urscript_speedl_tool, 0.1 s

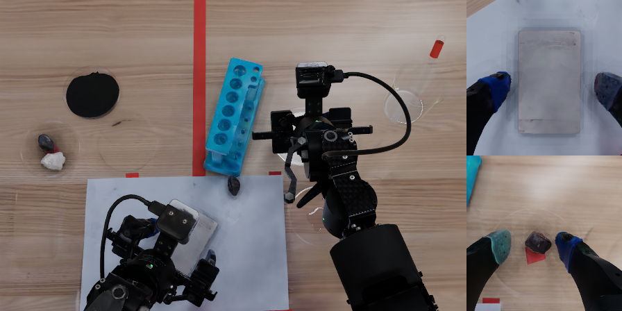R 108 870 329, -3 84 54, 100 -1 6, 42. L -71 873 145, 31 80 52, 86 0 -51, 77. Camera 899, 0 95 30, 100 0 0

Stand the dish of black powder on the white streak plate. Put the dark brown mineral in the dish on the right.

speedl(in_tool([0.082, -0.001, -0.117, 0.00, 0.02, 0.00]), a=5) # right
rq_move(136) # right
speedl(in_tool([0.088, 0.002, -0.109, 0.00, 0.00, 0.00]), a=5) # left
rq_move(44) # left
